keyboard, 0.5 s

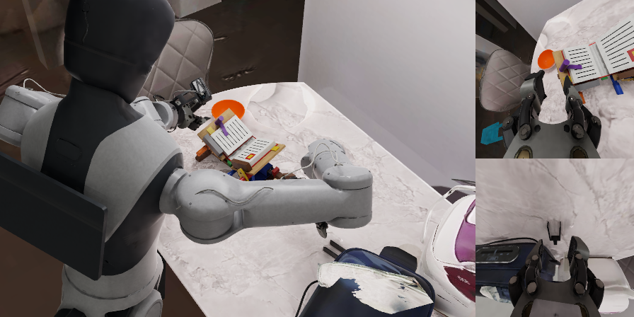R 257 1328 1001, 14 97 -17, 70 2 72, 51. L -104 1178 1318, 58 49 64, 49 41 -76, 33. Camera 1398, 0 72 69, 100 0 0

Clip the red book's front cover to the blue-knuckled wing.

R> d6 f14 s8 q2 l2
